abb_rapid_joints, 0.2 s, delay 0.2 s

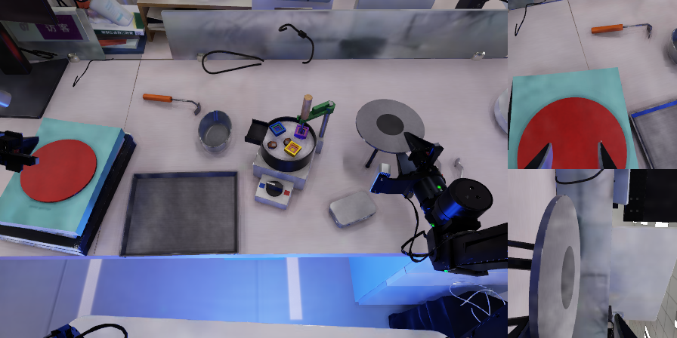R joints -7 102 25 75 -19 -91, 425 -289 122, 97 23 -8, 8 2 100, 50. L joints 36 73 68 -44 35 34, 328 411 236, 74 -16 -65, -21 -98 0, 29. Camera -2 9 722, 51 2 -86, 4 -100 0
T_ROB_R: MoveAbsJ [-7.1,102.0,24.8,74.6,-18.8,-90.7], vmax, fine, tool0;
T_ROB_R: g_MoveTo 49.9;
T_ROB_L: MoveAbsJ [36.4,72.8,68.0,-44.3,34.5,34.5], vmax, fine, tool0;
T_ROB_L: g_MoveTo 29.4;

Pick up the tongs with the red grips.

T_ROB_R: MoveAbsJ [-10.1,99.6,17.9,77.2,-19.9,-86.4], vmax, fine, tool0;
T_ROB_R: g_MoveTo 50.4;
T_ROB_L: MoveAbsJ [29.8,69.6,62.6,-37.8,34.8,29.7], vmax, fine, tool0;
T_ROB_L: g_MoveTo 30.4;
